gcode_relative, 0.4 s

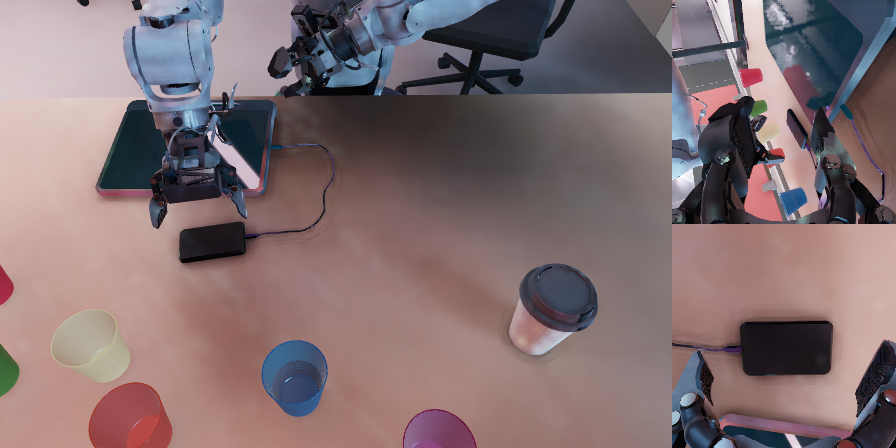R 531 -201 71, 49 7 -87, 18 -98 2, 121. L 230 -101 124, 25 -87 -41, -14 39 -91, 43. Camera 966 4 597, -64 -1 -77, 0 100 -1

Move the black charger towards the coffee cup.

T1 G91 G1 X0.5 Y-0.5 Z-10.7
T2 G91 G1 X-0.7 Y-0.9 Z-42.2 A1.2 B-0.5 C-1.1 S41.8
